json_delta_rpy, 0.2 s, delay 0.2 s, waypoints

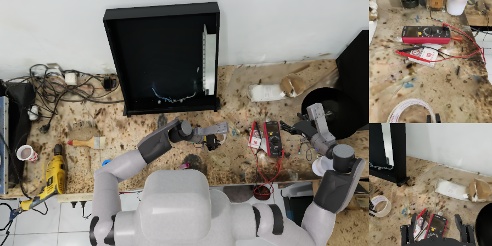R 363 -433 283, 75 29 -59, 35 -94 -1, 70. L 350 -168 70, 1 -64 -77, -100 -1 0, 8. Camera -15 -11 1312, 36 -1 -93, -6 -100 -2

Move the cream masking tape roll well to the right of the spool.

{"left": {"position": {"x": -0.2, "y": -5.8, "z": -28.3}, "rotation": {"roll": -0.2, "pitch": 0.3, "yaw": -0.3}, "grip": 0.00}}
